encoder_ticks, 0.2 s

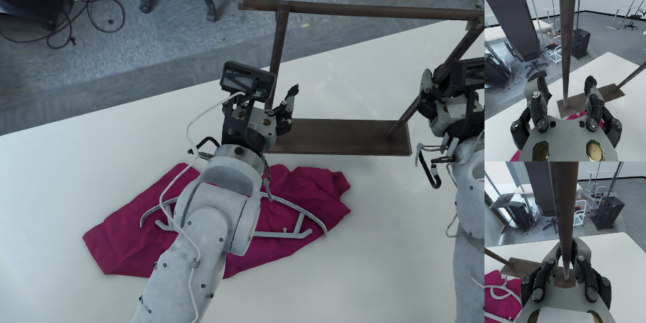R joints -77 -75 112 -121 -71 -4 49, 520 -414 358, 98 -14 -14, -14 -99 0, 15. L joints 46 -98 -51 -86 75 9 -35, 577 -148 364, 80 -58 -14, -59 -81 0, 67. Camera 237 5 918, 37 -12 -92, -30 -95 0
1176,1195,3317,666,1237,2002,2602,15,2567,932,1470,1074,2905,2148,1655,67

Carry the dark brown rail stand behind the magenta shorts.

1176,1195,3317,666,1237,2002,2601,0,2527,900,1463,1160,2901,2138,1689,42
